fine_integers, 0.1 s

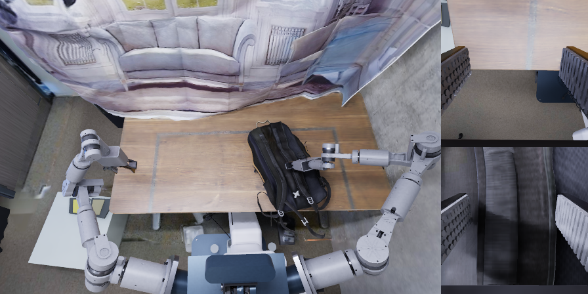R 467 -331 122, 40 12 -91, 23 -97 -3, 64. L 391 451 289, 0 0 -100, 0 -100 0, 67. Camera 6 36 1322, 42 0 -91, -3 -100 -1
46729,-33113,12160,-29787,-3339,-6438,6351,39143,45078,28895,31378,-34,-52,6706

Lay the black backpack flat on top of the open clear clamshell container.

46040,-33227,14385,-29776,-3346,-6413,7008,39147,45076,28902,31378,-28,-50,6980
